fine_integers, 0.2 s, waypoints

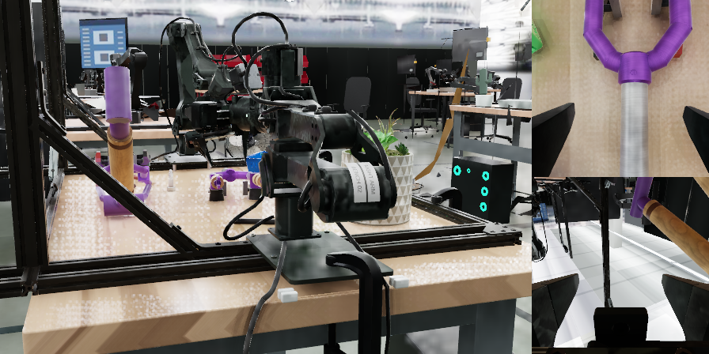R -80 -240 211, -49 87 2, -87 -49 -1, 80. L 45 140 66, 6 -59 -81, -98 13 -17, 80. Camera -283 -1223 269, 30 94 -17, 95 -30 0
-7952,-24037,21081,-15630,8970,15811,7980,4514,13968,6630,17233,-20755,7278,7980

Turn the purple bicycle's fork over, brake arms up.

-7952,-24038,21079,-15630,8970,15812,7980,4333,14290,4291,17250,-20739,7276,7980
